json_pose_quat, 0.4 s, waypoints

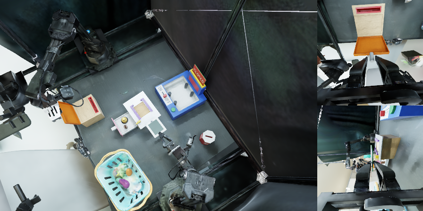R 69 -150 145, -9 100 -4, -1 -4 -100, 5. L -299 176 220, 0 1 -100, 0 -100 -1, 23. Camera -33 -301 1193, 15 26 -95, 86 -50 0
{"right": {"position": [0.069, -0.150, 0.145], "rotation": [0.694, -0.719, -0.027, 0.035], "gripper": 0.005}, "left": {"position": [-0.299, 0.176, 0.220], "rotation": [0.005, -1.000, 0.001, -0.002], "gripper": 0.023}}

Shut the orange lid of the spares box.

{"right": {"position": [0.069, -0.150, 0.146], "gripper": 0.000}, "left": {"rotation": [0.003, -1.000, 0.001, -0.001], "gripper": 0.013}}
